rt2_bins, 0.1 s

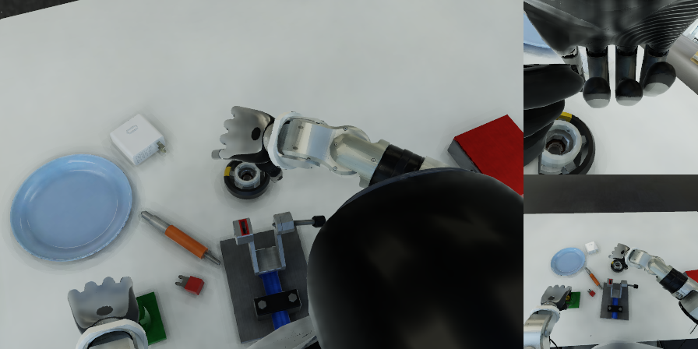R 363 -4 55, 14 -15 -98, -66 -75 2, 80, tips -15 -45 139, -18 -143 132, 5 -76 88, 19 -80 85, 30 -85 75. L 190 207 41, -2 0 -100, 100 8 -2, 38, tips -4 71 136, -5 122 135, 7 79 84, 22 81 85, 36 82 77. Camera -32 94 714, 48 -14 -86, -27 -96 0

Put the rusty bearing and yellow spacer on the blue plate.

0 128 128 128 128 128 128 1 128 128 128 128 128 128 128 128 128 128 128 128 128 128 128 128 128 128 128 128 128 156 128 128 128 128 128 128 128 128 128 128 128 128 128 128 128
